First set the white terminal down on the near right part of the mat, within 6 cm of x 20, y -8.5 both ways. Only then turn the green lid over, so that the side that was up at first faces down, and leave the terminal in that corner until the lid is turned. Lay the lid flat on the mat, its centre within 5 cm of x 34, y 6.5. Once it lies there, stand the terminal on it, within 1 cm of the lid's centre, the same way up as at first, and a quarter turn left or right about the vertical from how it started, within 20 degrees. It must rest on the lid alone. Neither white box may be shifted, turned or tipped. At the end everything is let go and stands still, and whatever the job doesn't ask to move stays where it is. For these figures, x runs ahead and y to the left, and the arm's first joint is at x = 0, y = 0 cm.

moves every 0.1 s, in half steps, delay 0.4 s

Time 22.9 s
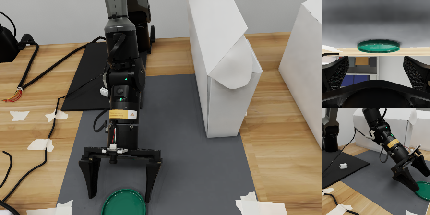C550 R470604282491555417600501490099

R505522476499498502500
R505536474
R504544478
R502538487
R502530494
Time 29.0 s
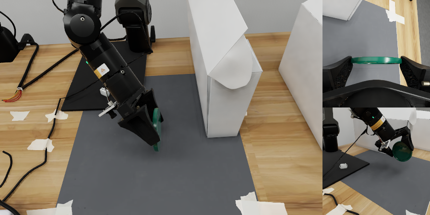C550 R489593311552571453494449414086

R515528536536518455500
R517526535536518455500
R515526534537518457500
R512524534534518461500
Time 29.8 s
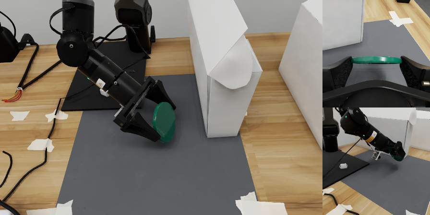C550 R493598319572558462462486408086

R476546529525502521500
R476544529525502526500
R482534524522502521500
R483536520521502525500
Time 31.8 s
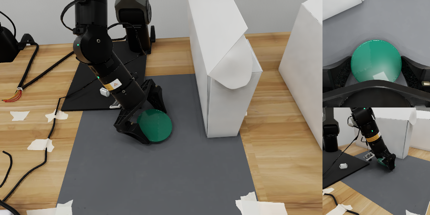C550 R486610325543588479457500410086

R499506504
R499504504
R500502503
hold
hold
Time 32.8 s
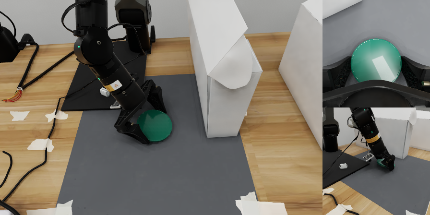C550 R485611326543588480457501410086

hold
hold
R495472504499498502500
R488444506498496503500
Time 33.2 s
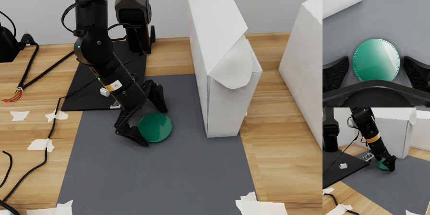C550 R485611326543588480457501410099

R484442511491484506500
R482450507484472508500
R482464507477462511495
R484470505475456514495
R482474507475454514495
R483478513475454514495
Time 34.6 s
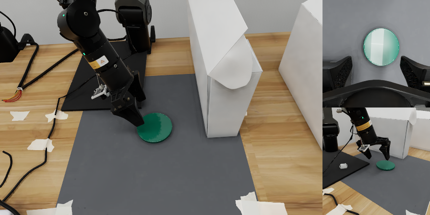C550 R478602332539590480504476403088

R484482515478452516495
R484482515478452516495
R484484515478452516495
R482484514481452516495
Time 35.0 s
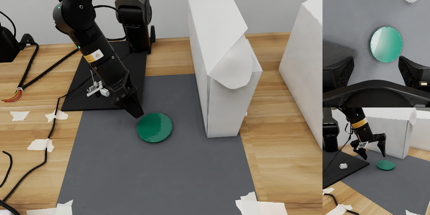C550 R475600334537591479532466412080

R482484514481452516495
R482484514480452517495
R482486514480452517495
R484488515481452516495
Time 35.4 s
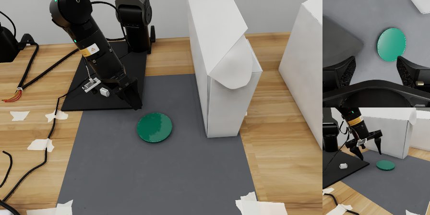C550 R472599337535591479553462424074

R484488515481452516495
R484488515481452516495
R482488514483450517495
R482488514483450517495
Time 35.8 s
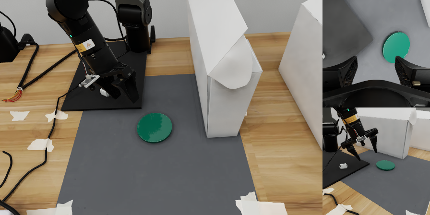C550 R469598339533592479573461444068

R481490516484450515495
R483490517484452515495
R483490517484450515495
R484490515484450515495
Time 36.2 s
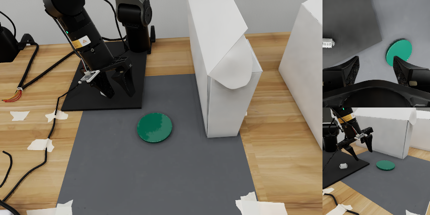C550 R466598342531593479589464471060

R484492515485450516495
R483492517486450515495
R483494517486450515495
R483494517488450513495
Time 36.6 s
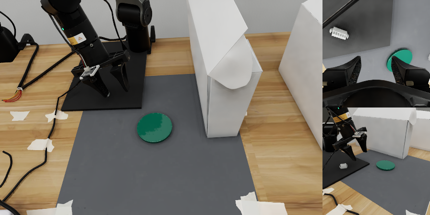C550 R462598344529594480595470497054

R483494517488450513495
R481494516488450513500
R483496517488448513500
R483496517489448512500
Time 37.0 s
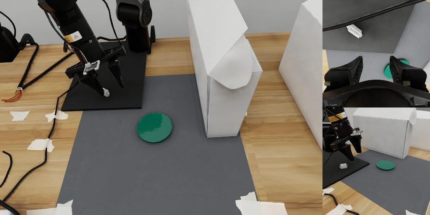C550 R459598347527594482594478524047

R483496517489448512500
R483498517489448512500
R484498515490452510500
R488498513491456508500
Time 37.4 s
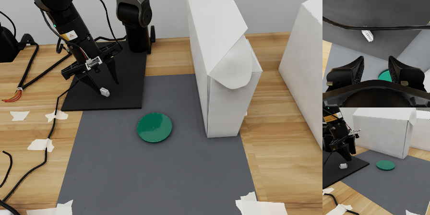C550 R456599350526595483586486550044

R490498513494464505500
R490500513495466504500
R489500512496466505500
R489500512496464505500
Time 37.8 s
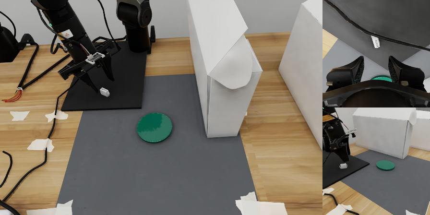C550 R453599352524596485570494571044

R492500507498474503500
R496496502496486502500
R498496499497494500500
R500496497
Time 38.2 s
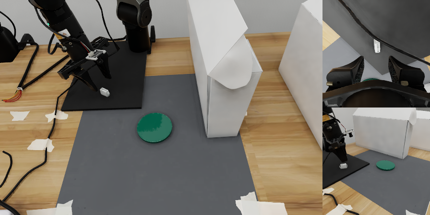C550 R451599354524596486558497581044

R500494497
R500494497
R500496497
R501496496
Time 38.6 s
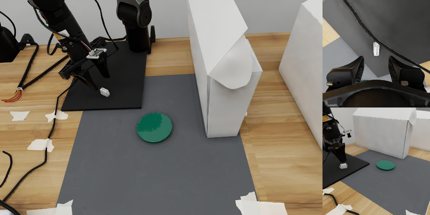C550 R450600355524596488550498587044

R501496496
R501496496
R500496497
R500498497
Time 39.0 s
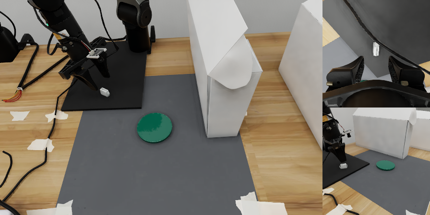C550 R450600355524596488549498587044

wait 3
R500518500
R500538500
R498556499
R500566503
R500550503
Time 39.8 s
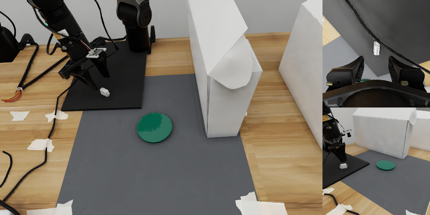C550 R450599355524596488549499587044

R502538504
R502532504
R504526505500502500495
R504518505501502498495
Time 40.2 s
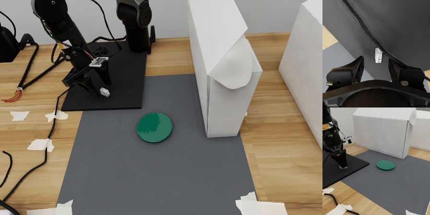C550 R450606354524596487549500587044

R504512505503500500492
R504510508503500500492
R502510507503500500492
R502510507503500500492
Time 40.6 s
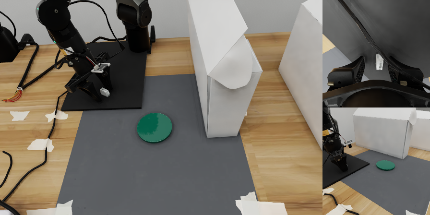C550 R450610354524596486549500587042

R502508507503500500492
R501506506502500501492
R500502503502500501492
R502502501500500500492
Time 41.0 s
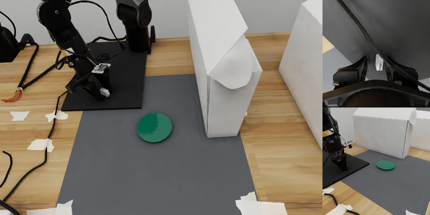C550 R450610354524596486549500587030

R502500501500500500492
R502500501500500500493
R500500500500500500494
R500500500500500500495
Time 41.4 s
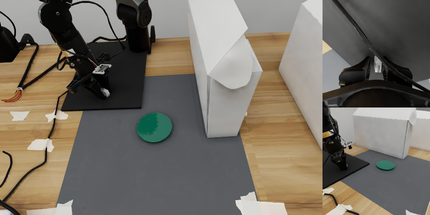C550 R450611355524596487549500587019

R500500500500500500495
R500500500500500500495
R500472500500500500506
R500444500
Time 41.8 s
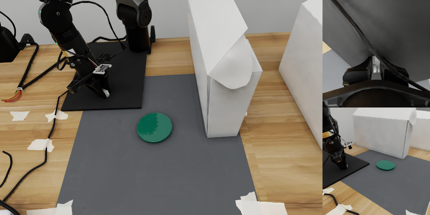C550 R450611355524596487549499587013

R500448500
R498464499
R498482499
R496486495
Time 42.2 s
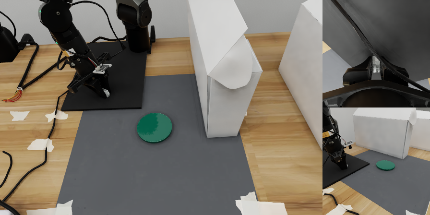C550 R451610355525596487549499587012

R496486495
R496486495
R496490495
R497494498
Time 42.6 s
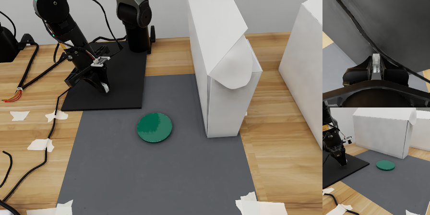C550 R451606355525596488549498587012

hold
hold
hold
hold
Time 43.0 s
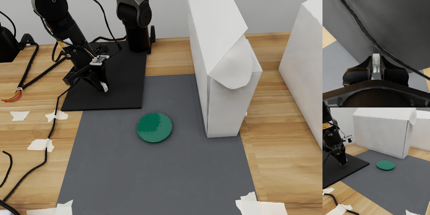C550 R451605355525596487549499587012

R509498492500516500500
R519498484500534500500
R529496474500546500500
R536500472500550500500
R540500470500552500500
R542500467498554499500
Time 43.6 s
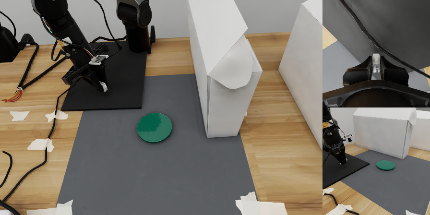C550 R451604354524596486553499585012

R543500465498554499500
R543502465498552499500
R543502465500552500500
R543504465499552502500
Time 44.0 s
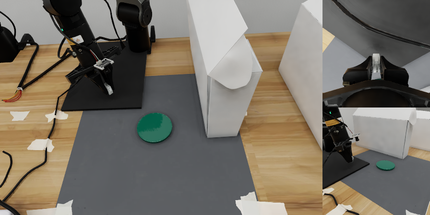C550 R456602350519596481573499568012

R542502464499552502500
R541502458497552500500
R541502455497552500500
R542504454497552500500
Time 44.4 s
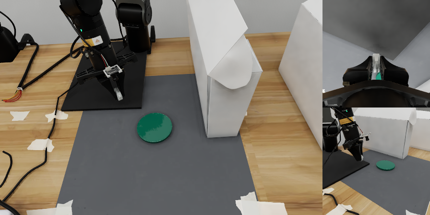C550 R464602344513597478590498544012

R541506455497552500500
R541508458496552499500
R540510460496552499500
R539512461497550500500
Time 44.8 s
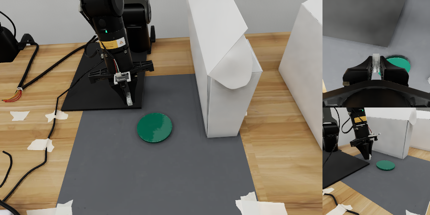C550 R471602339505597476599499516012

R536514465497550500500
R531516471500550500500
R525520479500548500500
R522522484500542500500
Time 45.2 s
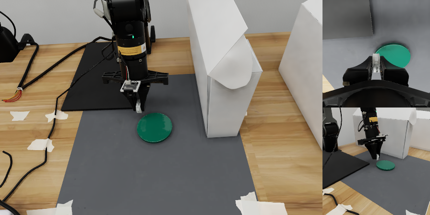C550 R477602333496597475599500486012

R517520487502532501500
R513522492502520501500
R509522494502510501500
R508524496
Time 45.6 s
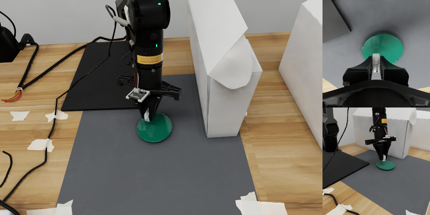C550 R482604328490596475592500462012

R508524496500502500500
R509524494500502500500
R509520494
R509516494
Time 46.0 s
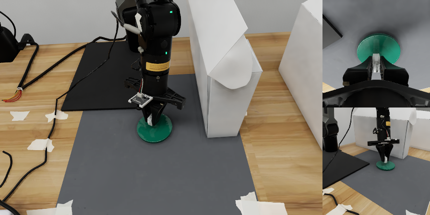C550 R484606327486596477585500448012

R508512496
R508510496
R508510496
R508510496
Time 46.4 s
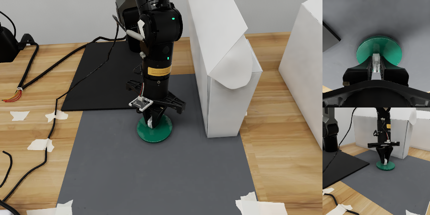C550 R484608327484596478584501445012

R507508498
R503504500
R503504500
R502504501
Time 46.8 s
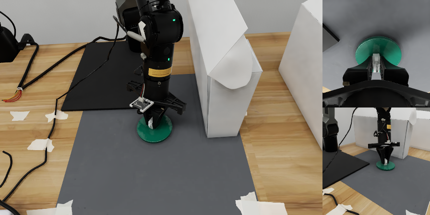C550 R484609326484596478584501445012

R502504501
R502504501
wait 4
R502502501500502500530
R502502501500502500530
R499498502500502500518
R497496500
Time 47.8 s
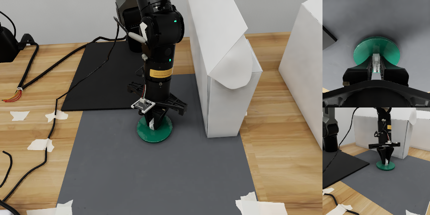C550 R485609326485596477584501446012

R497496500
R497496500
R497496500
R498464503
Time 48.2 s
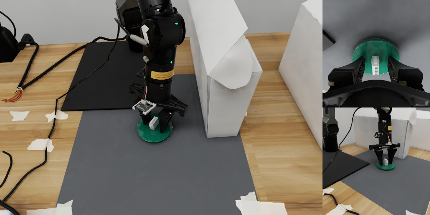C550 R485610326485596478584501446041

R496432505
R497402518
R496386529
R498420526
R498456516
R500484507
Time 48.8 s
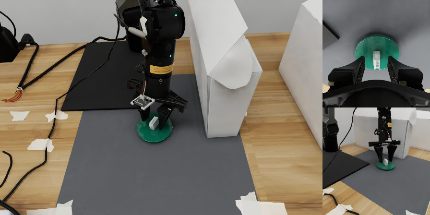C550 R485605326484596478584501446041

R502490501
R504490498
R504490498
R503490500
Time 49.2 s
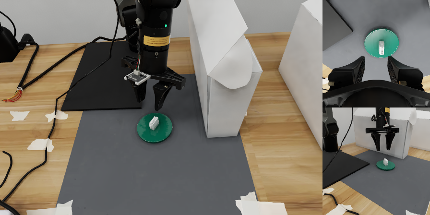C550 R484594330484596478583502445041

R500492500
R500496500
hold
hold
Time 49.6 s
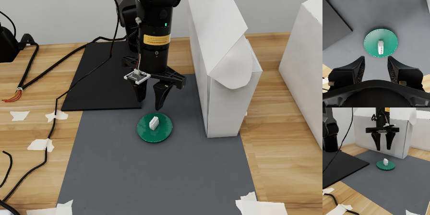C550 R484593330484596478584501445041

hold
hold
hold
hold
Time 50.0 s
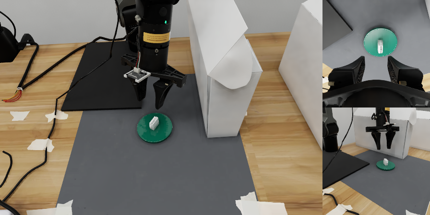C550 R484593330485596477584501446041

hold
hold
hold
hold
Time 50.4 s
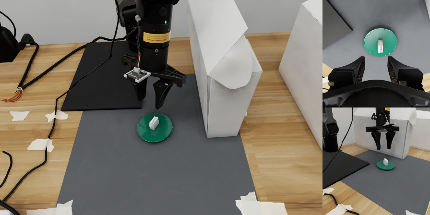C550 R484593330485596477584501446041

hold
hold
hold
hold
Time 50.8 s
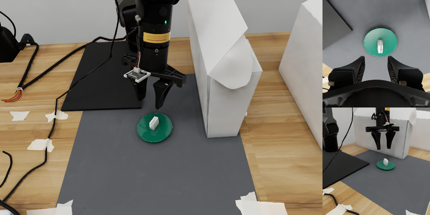C550 R484593330485596477584501446041

done
